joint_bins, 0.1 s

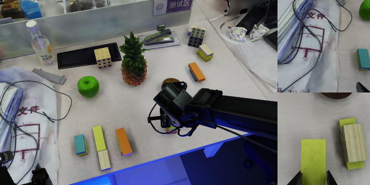R joints 34 90 59 -34 21 40, 327 -148 69, 49 -8 -87, -17 -99 0, 28. L joints -11 29 32 -36 -10 -6, 234 285 164, 82 1 -57, 1 -100 0, 87. Camera 3 52 720, 56 -15 -82, -27 -96 0

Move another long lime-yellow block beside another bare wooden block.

114 121 121 133 121 112 44 128 128 128 128 128 128 254
